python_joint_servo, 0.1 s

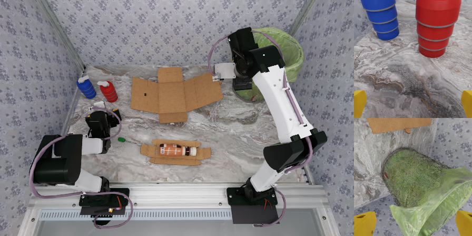R joints 18 99 116 -75 23 -79, 398 -241 317, 60 -22 -77, 80 8 60, 78. L joints 1 89 20 42 -15 -6, 369 357 69, 86 29 -42, 30 -95 -4, 93. Camera -112 -1 853, 50 0 -87, 0 -100 -1
right.servo_j([0.313, 1.720, 2.023, -1.303, 0.409, -1.376])
right.gripper.move(0.078)
left.servo_j([0.017, 1.545, 0.351, 0.738, -0.266, -0.105])
left.gripper.move(0.093)

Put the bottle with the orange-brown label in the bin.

right.servo_j([0.387, 1.712, 1.950, -1.391, 0.460, -1.282])
right.gripper.move(0.079)
